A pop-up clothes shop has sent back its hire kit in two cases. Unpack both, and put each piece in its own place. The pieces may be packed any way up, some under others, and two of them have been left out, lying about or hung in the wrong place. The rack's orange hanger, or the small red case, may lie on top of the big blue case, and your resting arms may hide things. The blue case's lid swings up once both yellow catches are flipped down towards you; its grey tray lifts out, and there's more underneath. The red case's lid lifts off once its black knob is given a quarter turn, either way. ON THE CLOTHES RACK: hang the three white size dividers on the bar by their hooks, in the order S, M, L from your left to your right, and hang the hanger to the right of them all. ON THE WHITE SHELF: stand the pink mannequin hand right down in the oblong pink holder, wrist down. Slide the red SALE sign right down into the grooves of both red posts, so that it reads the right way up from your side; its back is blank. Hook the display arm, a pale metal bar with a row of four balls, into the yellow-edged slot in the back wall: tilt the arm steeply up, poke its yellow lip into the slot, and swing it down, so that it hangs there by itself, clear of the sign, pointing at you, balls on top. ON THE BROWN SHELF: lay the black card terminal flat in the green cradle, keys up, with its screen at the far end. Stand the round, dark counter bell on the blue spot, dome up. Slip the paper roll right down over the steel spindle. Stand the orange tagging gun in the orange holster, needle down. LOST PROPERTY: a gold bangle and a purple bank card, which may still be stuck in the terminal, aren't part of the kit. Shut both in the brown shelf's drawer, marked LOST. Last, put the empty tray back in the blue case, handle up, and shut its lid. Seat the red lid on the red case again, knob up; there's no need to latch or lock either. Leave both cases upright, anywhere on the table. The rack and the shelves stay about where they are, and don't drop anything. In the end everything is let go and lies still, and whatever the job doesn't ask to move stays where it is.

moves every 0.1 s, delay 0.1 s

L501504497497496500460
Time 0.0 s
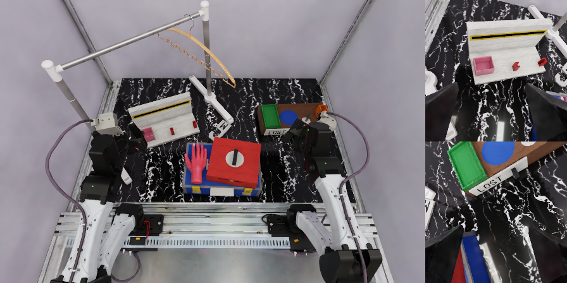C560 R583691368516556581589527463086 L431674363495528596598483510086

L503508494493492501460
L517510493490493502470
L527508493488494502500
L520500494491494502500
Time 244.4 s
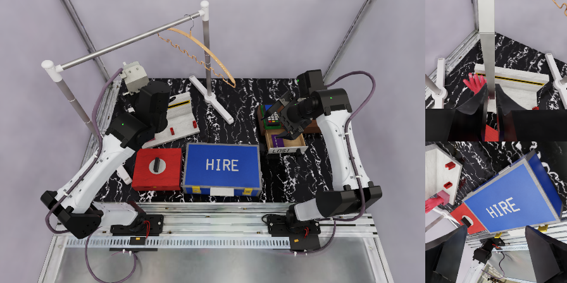C560 R553670367473589538566545440076 L443642381454519587588496548008

L470474504498494505494
L474476503499494504494
L481481507499496503494
L487489511499498503494
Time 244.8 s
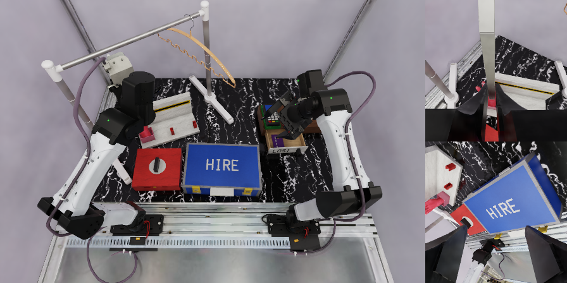C560 R553669367474589538566545440076 L434635381449518584585497552008

L488491514499498503494
L489490513500498503494
L493487513
L496486511503499501494
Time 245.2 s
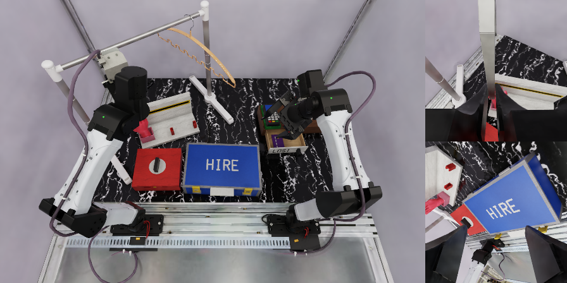C560 R554669367474589538566545440076 L430635383448520583585502553008

L496487511504498500494
L495488511504497499494
L494489512504496499494
L493489512505496499494
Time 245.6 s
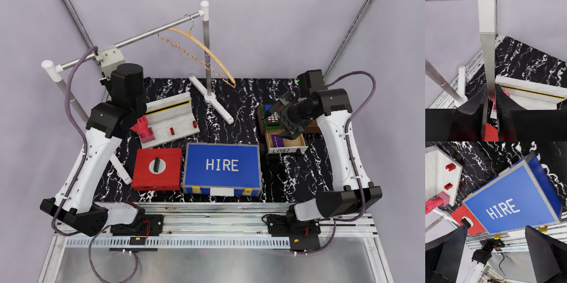C560 R554669367474589538566545440076 L428635385447521582584502554008

L496490510504497500494
L498490509505497500494
L501490508504498500494
L501491508504498500494
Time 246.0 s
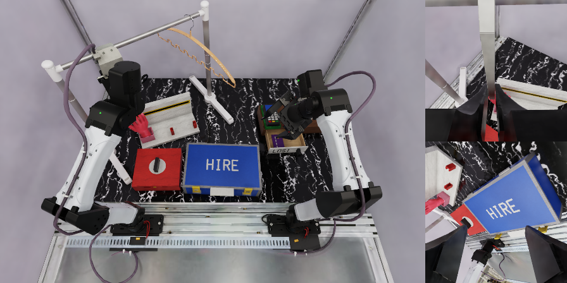C560 R554669367474589538566545440076 L427634386446520582584502555008

L501491507504498500494
L501491507504498500494
L500491506504498499494
L499492503503498499494
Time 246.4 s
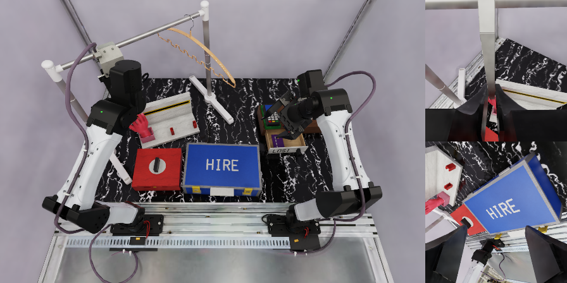C560 R554669367474589538566545440076 L427634387446519582584502554008

L498494500503498500494
L497496498
L497499498
L498502498
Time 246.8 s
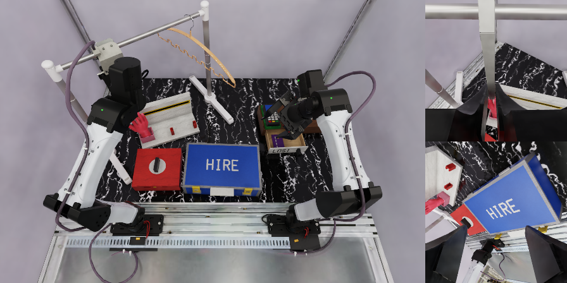C560 R554669367474589538566545440076 L427631388445517582583499556008

L499503498
L499503498
L500503498
L500503498
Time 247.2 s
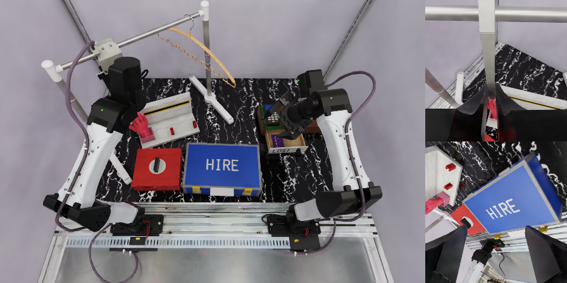C560 R554669367474589538566545440076 L427631388445517582583499556008

L500503499
L500503500
L501503500
L501502500
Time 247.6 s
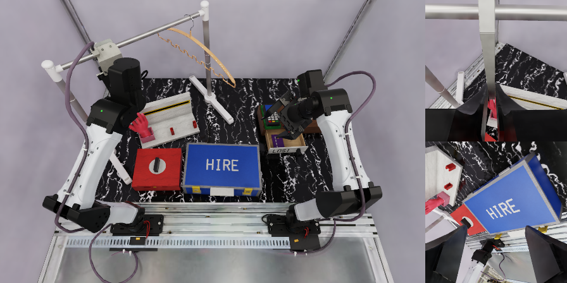C560 R554669367474589538566545440076 L427632387445517582583500556008

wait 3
L499500505
L497499509500501500494
L495499513
L495499517
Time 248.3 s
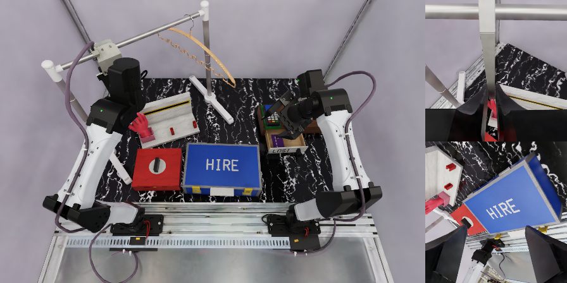C560 R554669367474589538566545440076 L425632388444517581582500557008

L497499520
L498498521501503500494
L498495520502503500494
L497493520503503499494
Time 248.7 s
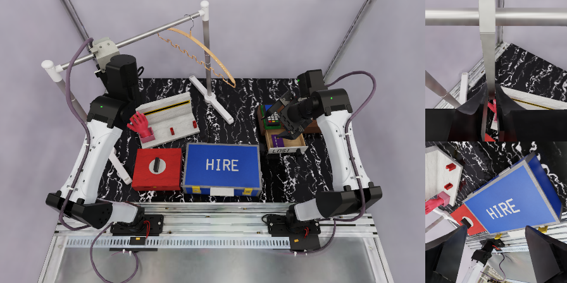C560 R554669367474589538566545440076 L422634392443518580581503558008

L497492519504503499494
L496492520505503498494
L498495518505503498494
L499498516505503498494
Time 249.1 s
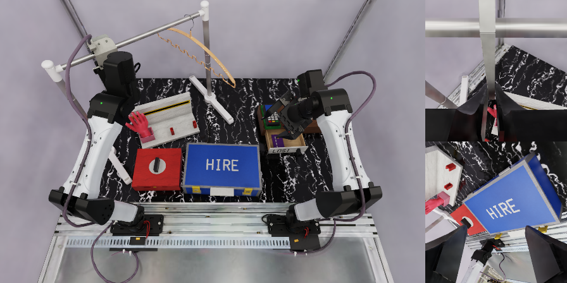C560 R554669367474589538566545440076 L419634395442518580581503558008

L501503513504503499494
L503508511503503499494
L503508508502503499494
L503503505503503499494
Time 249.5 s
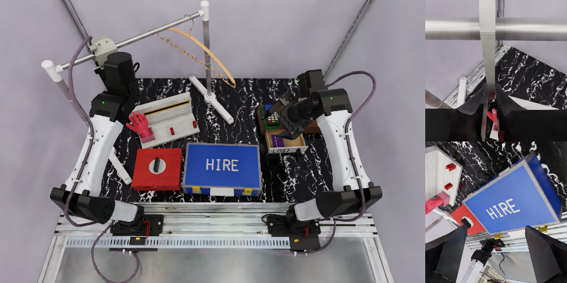C560 R554669367474589538566545440076 L419638398442518580581503558008

L502499503504502499494
L502500502503502499494
L502502502502502499494
L502501502
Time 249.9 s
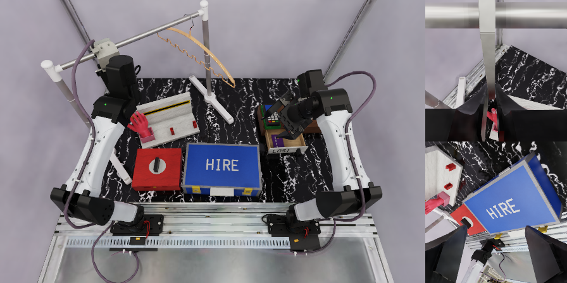C560 R554669367474589538566545440076 L419639398443517580581503558008

L502500502
L502500502
L501500502
L502500502
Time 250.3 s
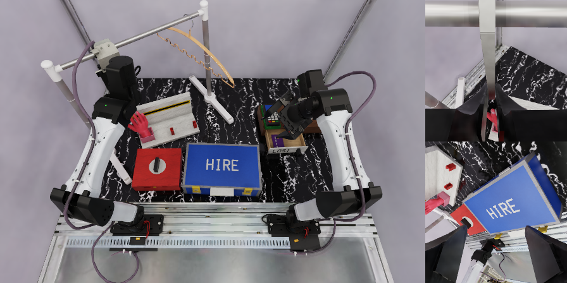C560 R554669367474589538566545440076 L419639398443517580582502558008

L502500502
L501500502
hold
hold
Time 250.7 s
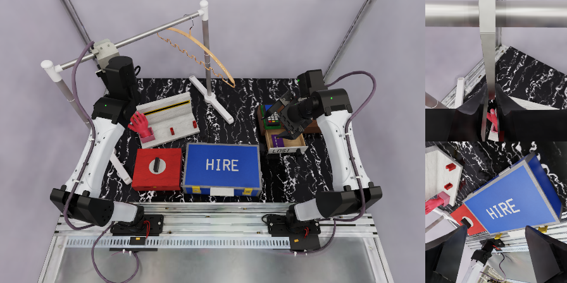C560 R554669367474589538566545440076 L419639398443517581582501557008

hold
hold
hold
hold
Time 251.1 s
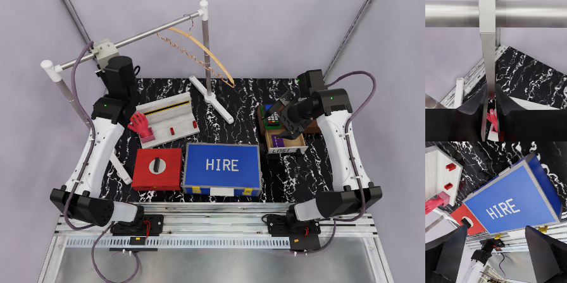C560 R554669367474589538566545440076 L419639398444517581582501557008

R499506494498501498460 L500500500500500500518
R498512489496501495460 L500500500500500500518
R493522479493500493460 L499501499499499500516
R489531469490499491462 L499501498
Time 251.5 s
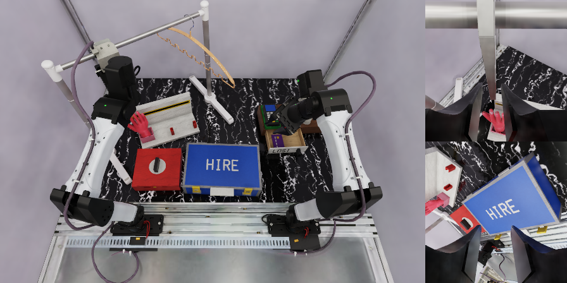C560 R553670366476589538567544440033 L419639398444517581583501556025

R490532469489499491466 L498502498
R490532469489499491484 L501501493498498500500
R490533470489499490500 L503500488498497500500
R488537466488499490500 L505499483497497501500
